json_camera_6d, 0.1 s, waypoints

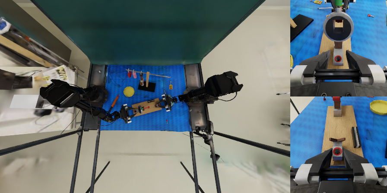R 125 81 759, -85 32 43, -25 -95 20, 23. L -90 129 706, 83 -15 54, 29 94 -19, 34. Camera 802, 0 -20 -98
{"right": {"position": [0.125, 0.081, 0.759], "rotation": [-0.472, -0.062, -0.879, -0.251, -0.947, 0.201], "gripper": 0.023}, "left": {"position": [-0.090, 0.129, 0.706], "rotation": [0.482, -0.311, -0.819, 0.289, 0.939, -0.186], "gripper": 0.034}}

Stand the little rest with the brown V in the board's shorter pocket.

{"right": {"position": [0.125, 0.083, 0.767], "rotation": [-0.468, -0.055, -0.882, -0.256, -0.947, 0.195], "gripper": 0.011}, "left": {"position": [-0.089, 0.130, 0.707], "rotation": [0.482, -0.310, -0.819, 0.290, 0.939, -0.185], "gripper": 0.035}}
